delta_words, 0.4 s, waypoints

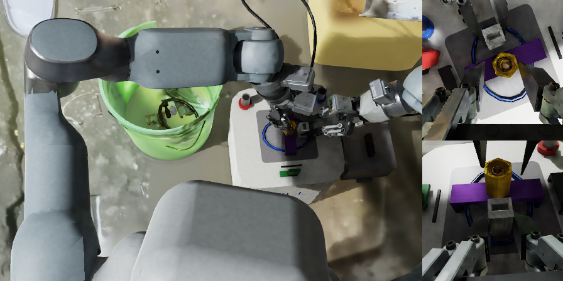R 221 1178 430, -76 65 -7, -8 1 100, 22. L 182 1139 432, 32 94 -9, -29 1 -96, 36. Camera 1450, 0 95 32, 100 0 0

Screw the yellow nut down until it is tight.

R right 0 close 22 L right 1 up 1 near 4 tipnear 1 ccw 18 open 1
